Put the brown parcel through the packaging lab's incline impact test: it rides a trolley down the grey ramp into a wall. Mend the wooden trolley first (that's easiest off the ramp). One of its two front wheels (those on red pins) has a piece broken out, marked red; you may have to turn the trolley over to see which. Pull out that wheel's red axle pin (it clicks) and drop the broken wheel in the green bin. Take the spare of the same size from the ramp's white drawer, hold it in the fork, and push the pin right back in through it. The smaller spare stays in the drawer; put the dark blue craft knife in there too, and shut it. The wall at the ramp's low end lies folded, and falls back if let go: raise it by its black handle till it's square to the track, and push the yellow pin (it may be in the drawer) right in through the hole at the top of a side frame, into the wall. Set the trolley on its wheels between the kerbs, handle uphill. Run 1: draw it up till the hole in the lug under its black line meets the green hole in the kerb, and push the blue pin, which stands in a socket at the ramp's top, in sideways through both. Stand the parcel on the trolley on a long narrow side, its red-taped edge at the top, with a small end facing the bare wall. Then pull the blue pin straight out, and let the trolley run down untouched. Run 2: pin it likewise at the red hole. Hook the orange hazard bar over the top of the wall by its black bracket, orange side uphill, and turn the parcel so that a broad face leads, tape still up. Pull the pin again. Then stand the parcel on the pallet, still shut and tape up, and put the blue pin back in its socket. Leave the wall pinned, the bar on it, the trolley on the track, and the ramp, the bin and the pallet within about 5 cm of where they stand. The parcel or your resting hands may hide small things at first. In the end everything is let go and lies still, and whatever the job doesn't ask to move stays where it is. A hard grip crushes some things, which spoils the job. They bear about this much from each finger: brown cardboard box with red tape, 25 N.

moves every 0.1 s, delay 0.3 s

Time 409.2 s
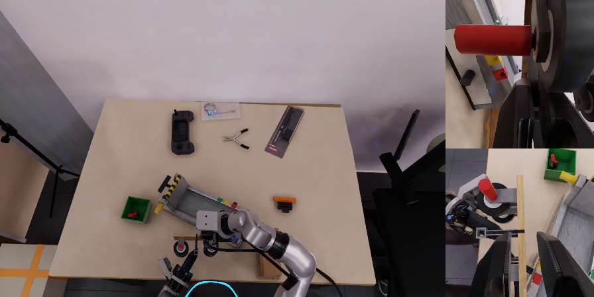C561 R486714296428569500501501600023e550690273 L481746291549503587512401497008e421731234

L506483498507503497493
L506485497506503497493
L506486497506502497493
L505488497505502498493
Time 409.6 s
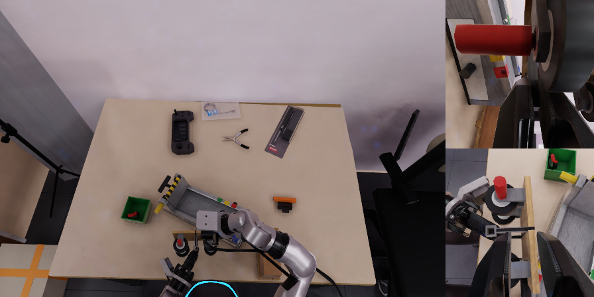C561 R486714296428569500501501600023e550690273 L482746291547509588506400507008e422733233

L503492497503501498493
L502497498
hold
hold
